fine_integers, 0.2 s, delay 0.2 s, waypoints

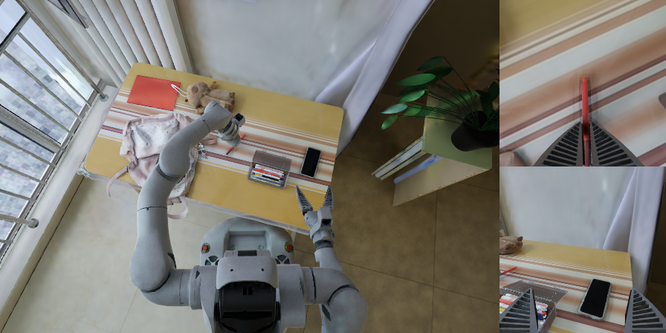R 335 -265 198, 93 -1 -38, 0 -100 1, 119. L 612 56 24, 14 -12 -98, -64 -77 0, 7. Camera 52 2 1277, 33 -1 -94, -1 -100 1
33458,-26529,19767,26008,7,17486,11855,61154,5615,2380,28823,-10401,2683,720

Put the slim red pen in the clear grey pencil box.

33458,-26529,19767,26008,7,17486,11855,61081,5545,7056,28800,-10319,2652,116
